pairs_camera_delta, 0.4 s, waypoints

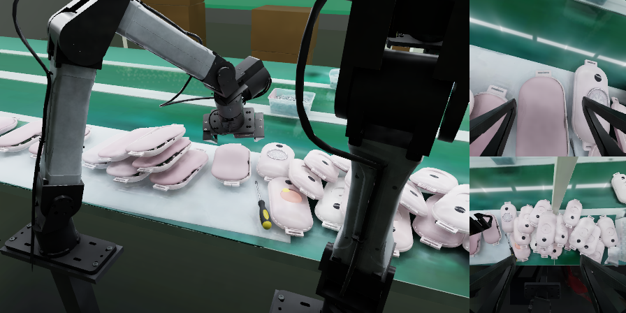R 285 -131 552, 13 55 83, 94 19 -27, 98. L 2 -48 863, 9 41 91, 100 -4 -8, 98. Camera 465, 1 -87 -50

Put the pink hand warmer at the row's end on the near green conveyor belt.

R: position x=+0 y=+0 z=+0 | L: position x=-3 y=+25 z=+12 rotation rx=-2.2 ry=-1.6 rz=+2.7
